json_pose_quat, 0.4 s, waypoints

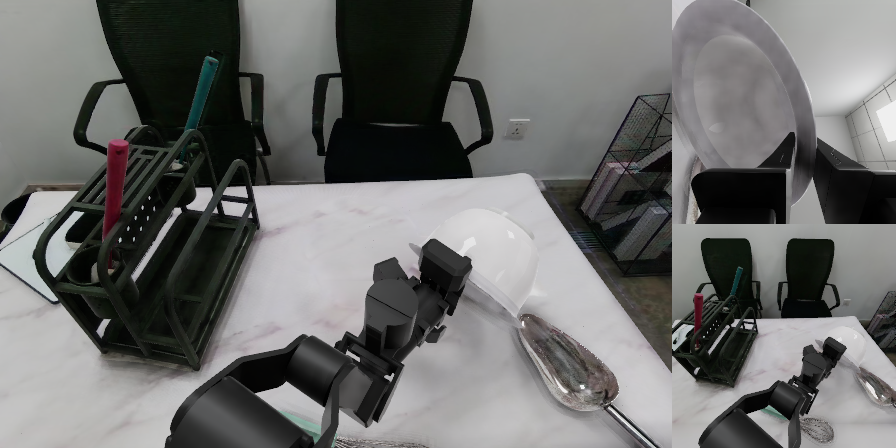R 402 132 186, 98 20 5, -4 -5 100, 7. Camera 36 -80 642, 40 59 -70, 84 -55 1
{"arm": {"position": [0.402, 0.132, 0.186], "rotation": [0.448, 0.446, 0.523, 0.571], "gripper": 0.007}}

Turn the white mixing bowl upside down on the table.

{"arm": {"position": [0.402, 0.132, 0.177], "rotation": [0.455, 0.439, 0.514, 0.580], "gripper": 0.000}}
